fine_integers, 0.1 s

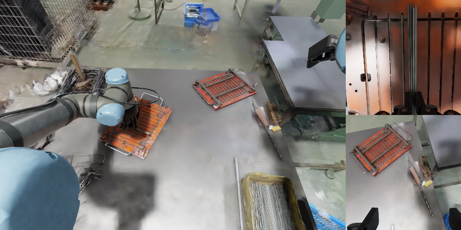R 544 -421 485, 47 -9 -88, -19 -98 0, 88. L 601 163 66, 1 0 -100, 93 -35 1, 9. Camera 159 -50 768, 60 4 -80, 6 -100 0
54356,-42103,48546,29901,-2810,7607,8759,60102,16286,6550,25821,17819,86,936

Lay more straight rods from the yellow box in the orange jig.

54340,-42109,48534,29891,-2834,7606,8760,60099,16518,4352,25889,17897,27,21
